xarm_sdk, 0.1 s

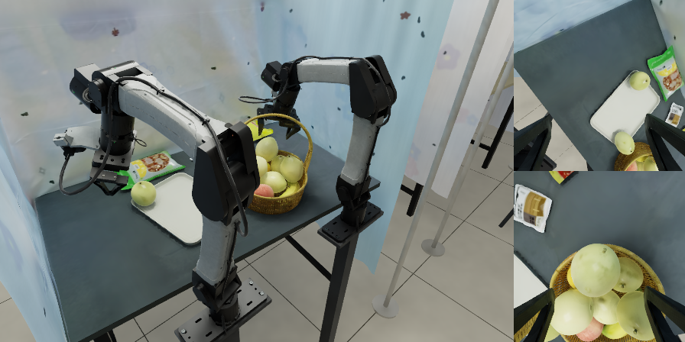R 340 -228 170, 33 3 -94, -55 -80 -22, 92. L 277 304 292, 39 13 -91, 79 -56 26, 98. Camera -384 459 719, 62 -53 -58, -65 -76 -1
right.set_servo_cartesian([340.3, -227.8, 169.8, -167.0, -14.3, -37.7])
right.set_gripper_position(795)
left.set_servo_cartesian([277.0, 303.9, 291.9, 164.0, -18.6, 60.1])
left.set_gripper_position(847)

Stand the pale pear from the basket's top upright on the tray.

right.set_servo_cartesian([340.5, -221.7, 162.1, -167.5, -13.8, -36.1])
right.set_gripper_position(793)
left.set_servo_cartesian([270.6, 306.6, 293.3, 163.3, -19.1, 58.7])
left.set_gripper_position(848)
